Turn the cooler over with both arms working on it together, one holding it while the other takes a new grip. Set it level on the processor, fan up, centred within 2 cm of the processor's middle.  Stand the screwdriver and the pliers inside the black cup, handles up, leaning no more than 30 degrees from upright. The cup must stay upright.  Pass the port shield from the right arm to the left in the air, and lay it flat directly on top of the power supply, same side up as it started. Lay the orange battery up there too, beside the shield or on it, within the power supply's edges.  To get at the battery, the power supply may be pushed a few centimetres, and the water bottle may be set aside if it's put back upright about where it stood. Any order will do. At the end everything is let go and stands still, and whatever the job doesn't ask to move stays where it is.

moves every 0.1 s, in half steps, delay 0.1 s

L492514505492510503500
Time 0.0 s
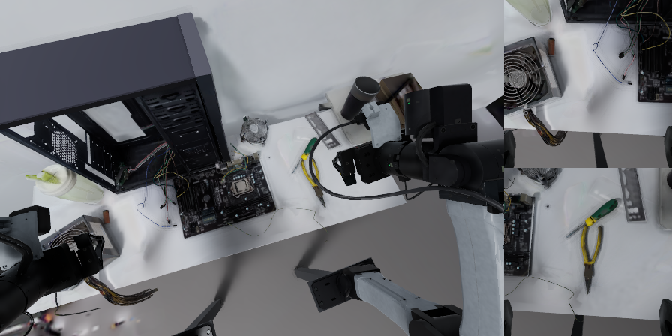C568 R556614304484588545594500534098 L417614256483588545594500534098

L486530510486520508500
L469560520472542513487
L458582527462560520487
L445600532454576525483
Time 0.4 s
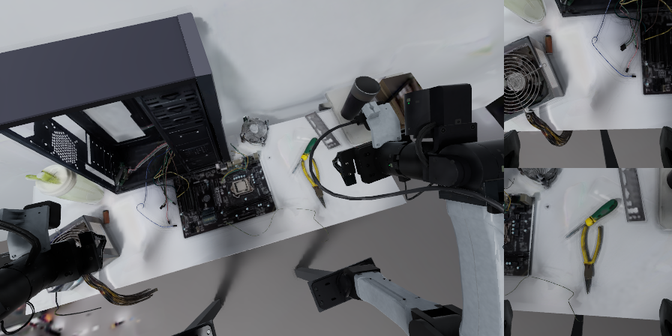C568 R556614304484588545594500534098 L416618257486590541596503527092

L439608530448584529489
L436608527447588531483
L434608526445592532488
L434608526445594532484
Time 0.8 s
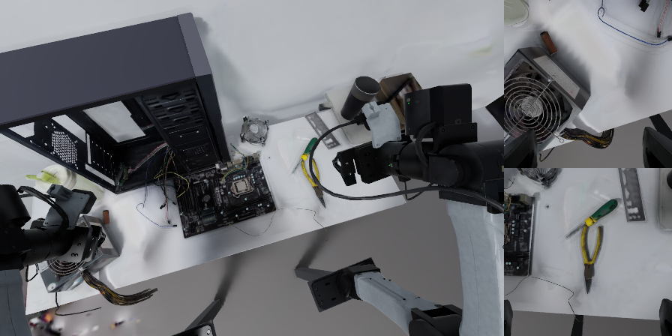C568 R556614304484588545594500534098 L406638264487597519597516482067

L436608527443596532489
L444606524444588528486
L448604519448582525491
L464596510461560519495
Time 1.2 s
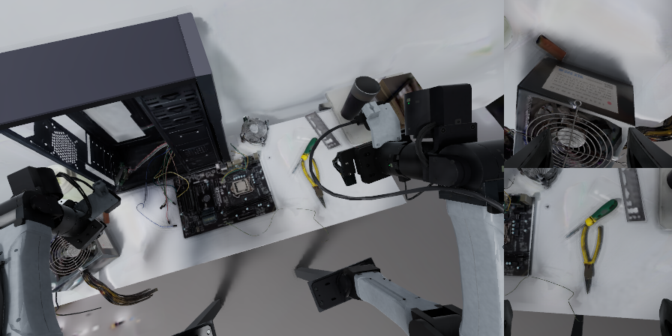C568 R556614304484588545594500534098 L396656270477597501577519439048

L478590500472540513500
L492574493483524506500
L498564493489514502500
L500540494491510501500
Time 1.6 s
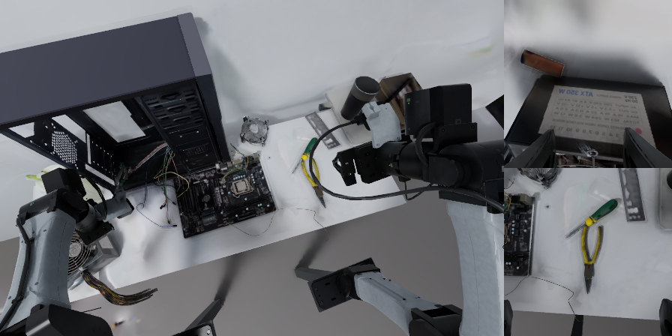C568 R556614304484588545594500534098 L392670272471595495563515424045

L501522496494506500500
L501512498496506500500
L500508500
L501508498
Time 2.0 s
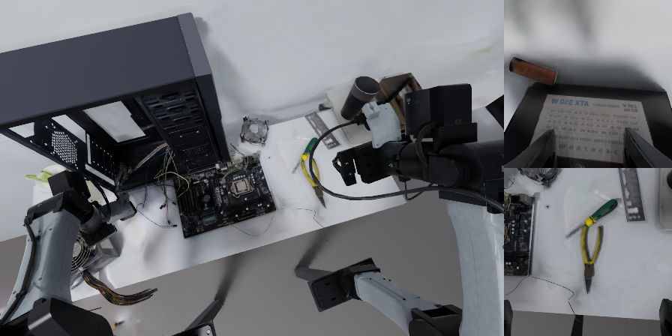C568 R556614304484588545594500534098 L392673271470595493561514422045

L501508498
L503508499
L502506501
L502504501
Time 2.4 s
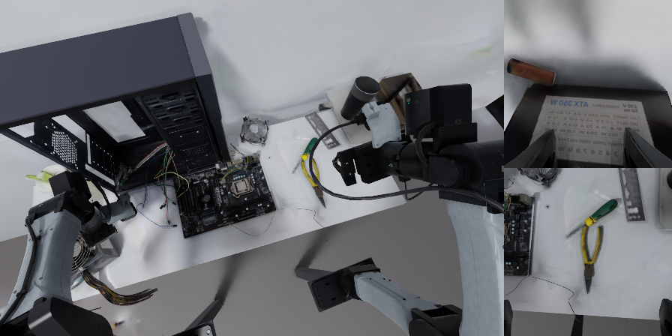C568 R556614304484588545594500534098 L392673271470595493560513421045

hold
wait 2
L491500495
L482500487
L474500479
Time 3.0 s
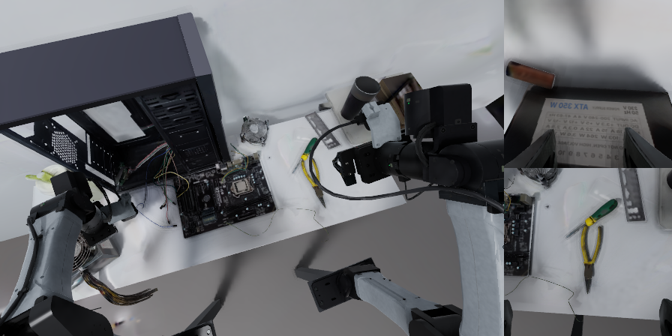C568 R556614304484588545594500534098 L392674271470595493559513420045

L468498473
L463496469
L461494468
L456490464
